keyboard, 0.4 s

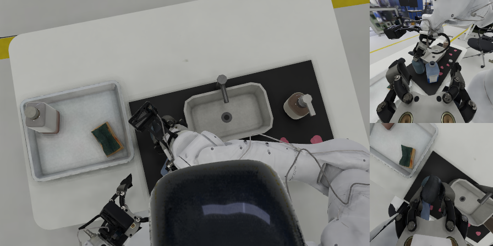R -60 1184 161, -40 84 36, 67 0 74, 38. L -80 1089 6, 62 8 78, 78 0 -62, 102. Camera 1348, 0 99 15, 100 0 0

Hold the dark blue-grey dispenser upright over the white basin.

R> d17 r42 s6 q6 x38 L> d19 f11 w49 e3 z5
